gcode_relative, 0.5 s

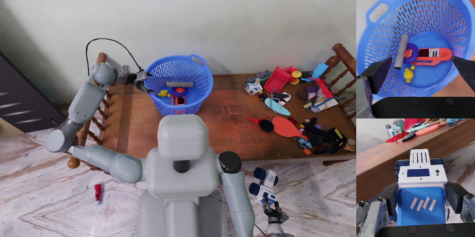R -108 -524 24, 92 -29 -26, -36 -88 -30, 62. L 495 130 369, 34 -70 -63, -92 -12 -36, 91. Camera -196 26 1117, 51 -3 -86, -6 -100 0

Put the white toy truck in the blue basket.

T1 G91 G1 X37.1 Y14.0 Z60.7 A-3.1 B-7.7 C5.0 S21.3
T2 G91 G1 X-61.1 Y38.3 Z6.5 A-8.8 B2.0 C2.4 S91.5
